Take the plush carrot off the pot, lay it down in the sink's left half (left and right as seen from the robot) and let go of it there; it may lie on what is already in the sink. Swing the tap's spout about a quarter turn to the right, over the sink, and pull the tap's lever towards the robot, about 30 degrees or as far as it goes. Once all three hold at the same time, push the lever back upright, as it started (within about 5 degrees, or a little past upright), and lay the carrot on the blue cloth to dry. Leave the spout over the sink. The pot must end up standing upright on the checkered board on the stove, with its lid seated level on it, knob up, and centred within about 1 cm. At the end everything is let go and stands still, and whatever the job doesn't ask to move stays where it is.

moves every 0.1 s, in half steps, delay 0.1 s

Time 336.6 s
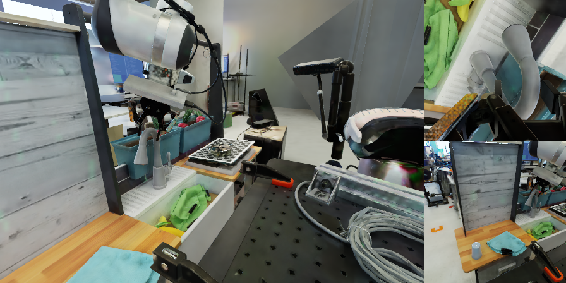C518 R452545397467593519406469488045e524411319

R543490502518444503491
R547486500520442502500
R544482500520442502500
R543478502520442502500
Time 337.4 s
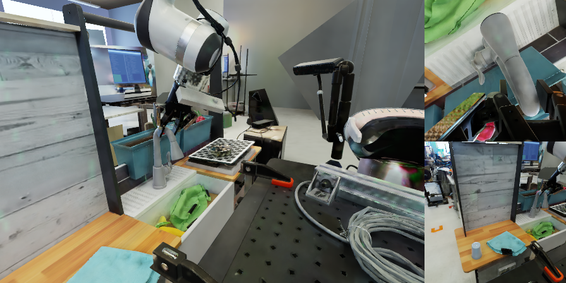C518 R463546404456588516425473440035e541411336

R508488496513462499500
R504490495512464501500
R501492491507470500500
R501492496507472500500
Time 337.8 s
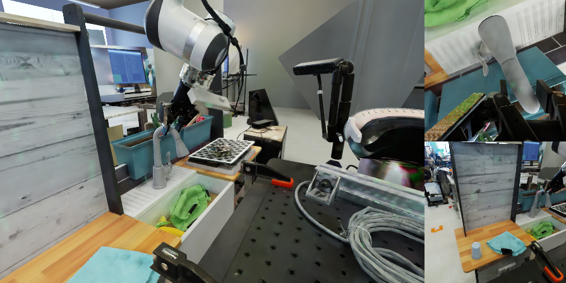C518 R465545407454587515434477429035e546411339

R500492497507470500500
R496492499509468501500
R493492500507472500500
R492492497506480502500
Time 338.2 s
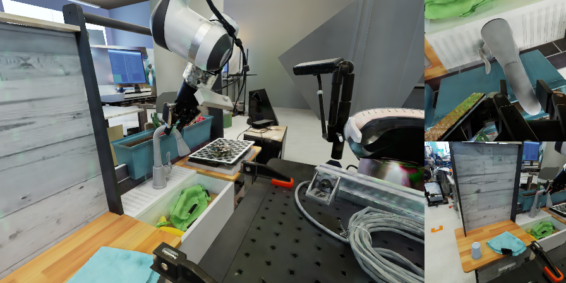C518 R467546408453587513441480422035e548411340

R490492493503484502500
R488492489502488501500
R488490489502488501500
R488490489502490501500
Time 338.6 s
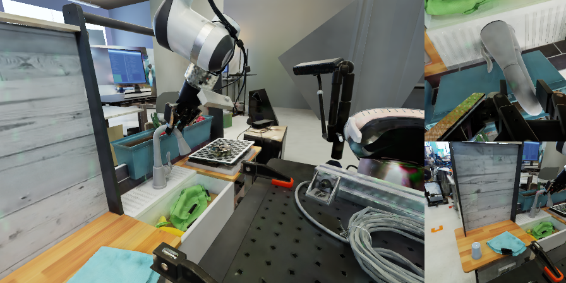C518 R467546409452587512444481420035e549411341

R490490490502492501500
R494492491500494500500
R497496493
R501496496
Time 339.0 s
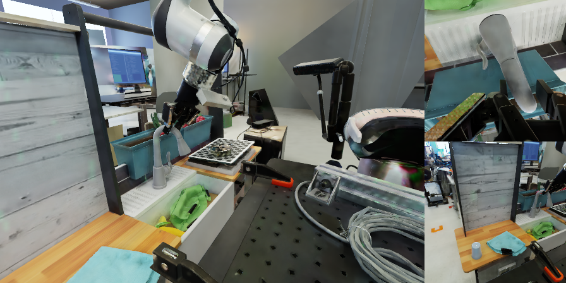C518 R465545408451587511447481417035e549411341

R502496497
R504496498
R504496498
R503496500
R504496498
R504498498
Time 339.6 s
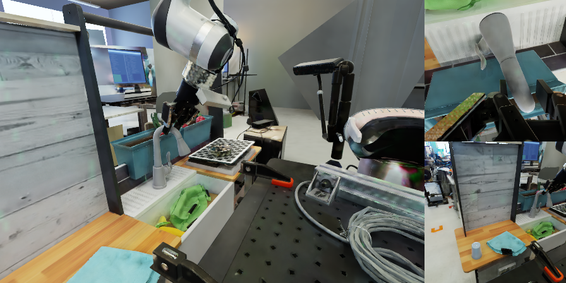C518 R465545408451587511448481417035e549411341

R504500498
R504500498
R505502496
R516482495500502500510
R526462492500502500510
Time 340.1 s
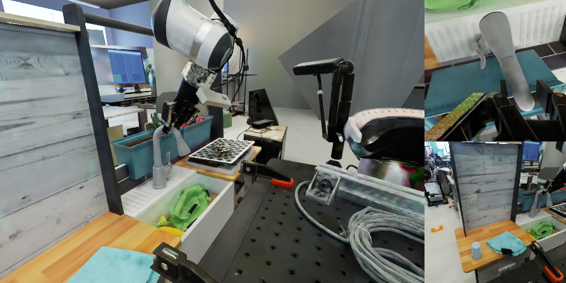C518 R465544407451587511448481417036e550410341

R536452499497504500508
R540450502494504501500
R539464508483514503500
R537482514472524504500
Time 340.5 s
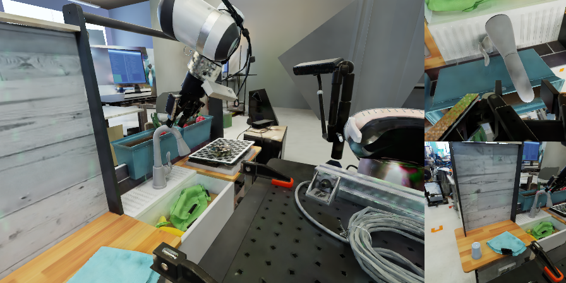C518 R470539408451587510447480418045e552406339

R534502522464532506500
R528512530461534506500
R518520540460536508500
R510526547460536508500
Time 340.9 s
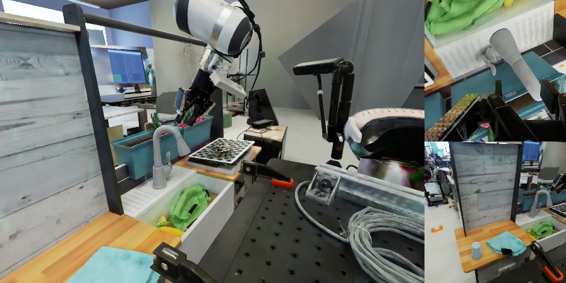C518 R477538409451587501437466430045e555404338

R499536549460536508500
R491548550460536508500
R483554547460536508500
R476556544460538508500
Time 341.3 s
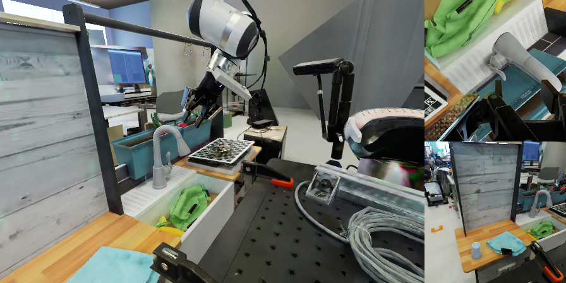C518 R480540413448585492428452450045e556408341

R469556542460538508500
R463556540460538508500
R459556539460538508500
R455558539459538509500
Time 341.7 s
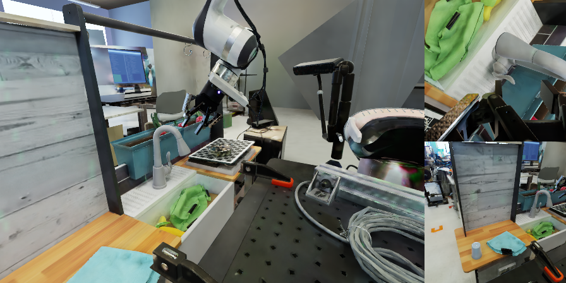C518 R479545416445582484422443474045e555416347

R450562538460538511500
R449564537460538511500
R458552534471530509500
R459550532473528507500
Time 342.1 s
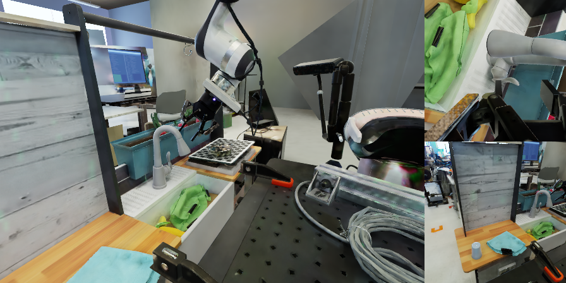C518 R475551419440577478422438499045e554425351

R463546530475526507500
R464542529475526507500
R470538525481520506500
R472536524484518505500
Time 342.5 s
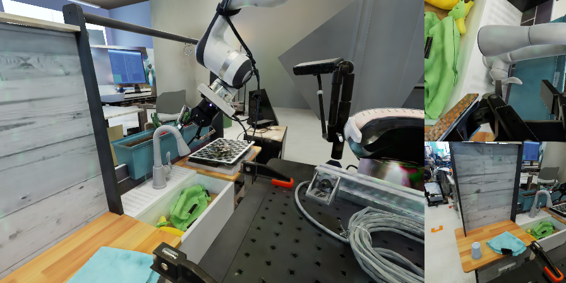C518 R472555420436573475423438515045e553432354

R474534523484518505500
R474534523484518505500
R475534521484518505500
R475536521484518505500
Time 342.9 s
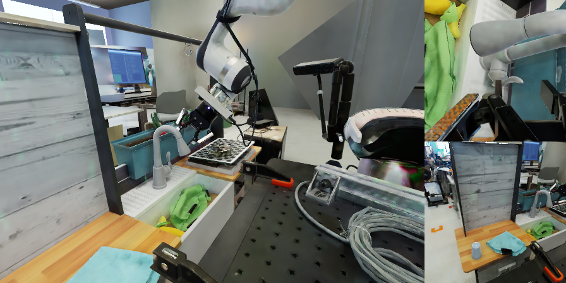C518 R470558421434570474425438524045e553436355

R476534520486516505500
R480528518489512505500
R484524515494510505500
R485520514496508505500
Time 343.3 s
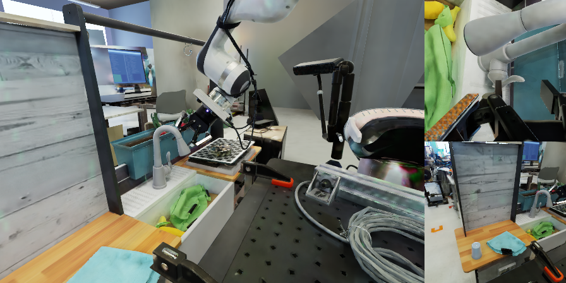C518 R469560422432569473427439531045e553440356

R486518512498508503500
R486518512498506503500
R489516512498506503500
R490514507
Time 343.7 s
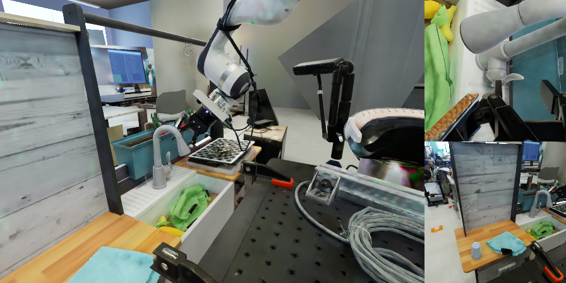C518 R468561423431567474428439533045e553442356

R492508504
R494502501
R496496499
R498494499
